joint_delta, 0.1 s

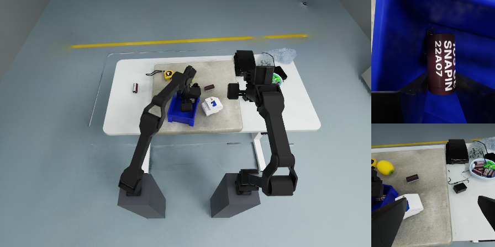R joints 0 70 76 -46 0 0, 354 -250 278, 77 0 -64, 0 -100 -1, 86. L joints -27 143 128 -61 1 61, 483 3 24, 22 -13 -97, -97 -5 -22, 26. Camera -192 8 920, 50 0 -86, -1 -100 -1

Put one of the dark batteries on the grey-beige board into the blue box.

L500509490514500500489
